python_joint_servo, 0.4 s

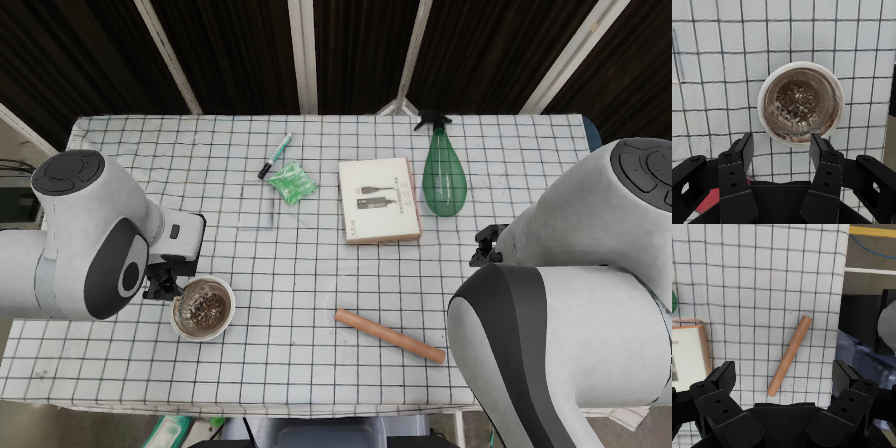R joints 0 -40 0 -154 0 113 44, 326 -250 303, -3 0 -100, -100 -3 3, 85. L joints -2 -11 0 -151 1 136 46, 398 240 169, -7 1 -100, -100 6 7, 51. Camera 218 -32 838, 38 -2 -93, -2 -100 1
right.servo_j([-0.001, -0.694, 0.006, -2.691, -0.003, 1.967, 0.766])
right.gripper.move(0.085)
left.servo_j([-0.033, -0.188, 0.000, -2.644, 0.014, 2.382, 0.801])
left.gripper.move(0.051)

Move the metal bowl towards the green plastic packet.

left.servo_j([-0.041, 0.032, -0.007, -2.571, -0.004, 2.484, 0.786])
